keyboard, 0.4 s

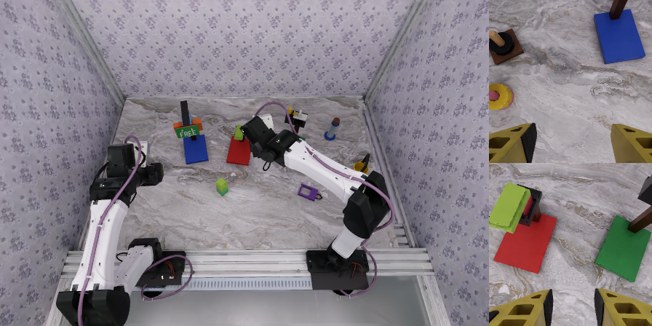R 64 760 521, 1 75 66, 99 -11 12, 28. L -315 757 418, -2 77 64, 100 0 3, 53. Camera 957, -1 86 50, 100 1 0

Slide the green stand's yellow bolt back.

R> d21 r8 w37 i5 e8 j1
